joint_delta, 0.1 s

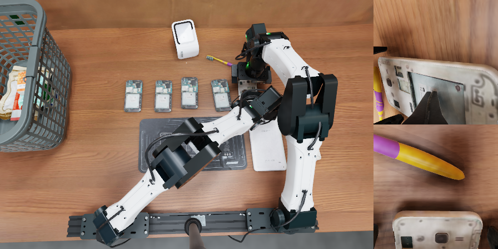R joints 6 141 114 -61 0 8, 487 -208 14, 8 0 -100, -4 -100 0, 92. L joints -53 146 110 -18 -23 56, 410 -209 16, 63 -23 -75, -74 14 -66, 0. Camera 63 32 783, 32 -1 -95, -3 -100 0

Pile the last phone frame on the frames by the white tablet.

R497500500495497497501 L501505498503505505500
